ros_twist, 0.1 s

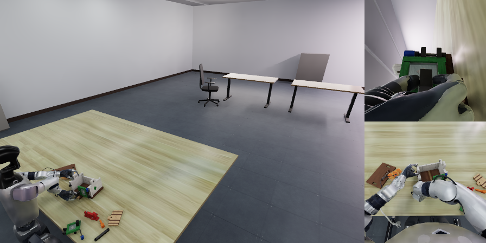R 279 -39 54, 70 -71 4, 0 -5 -100, 15, tips -6 82 131, -3 110 131, -11 81 87, -26 81 86, -39 85 77. L 347 76 111, 23 -86 -45, 97 24 4, 34, tips 1 74 134, 0 123 135, 12 82 88, 27 82 88, 40 85 79. Camera -206 -1270 1109, 76 50 -41, 55 -84 0

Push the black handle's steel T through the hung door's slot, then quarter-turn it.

right_twist: {linear: {x: -0.001, y: 0.003, z: -0.005}, angular: {x: -0.31, y: -0.10, z: 0.04}}
right_gripper: {position: 0.000}
right_thumb: {thumb_x: 0.000, thumb_y: 0.000, thumb_z: 0.000}
right_index: {index_x: 0.000, index_y: 0.000, index_z: 0.000}
right_middle: {middle_x: 0.000, middle_y: 0.000, middle_z: 0.000}
right_ring: {ring_x: 0.000, ring_y: 0.000, ring_z: 0.000}
right_little: {little_x: 0.000, little_y: 0.000, little_z: 0.000}
left_twist: {linear: {x: 0.005, y: -0.001, z: 0.000}, angular: {x: 0.00, y: 0.00, z: 0.00}}
left_gripper: {position: 0.000}
left_thumb: {thumb_x: 0.000, thumb_y: 0.000, thumb_z: 0.000}
left_index: {index_x: 0.000, index_y: 0.000, index_z: 0.000}
left_middle: {middle_x: 0.000, middle_y: 0.000, middle_z: 0.000}
left_ring: {ring_x: 0.000, ring_y: 0.000, ring_z: 0.000}
left_little: {little_x: 0.000, little_y: 0.000, little_z: 0.000}
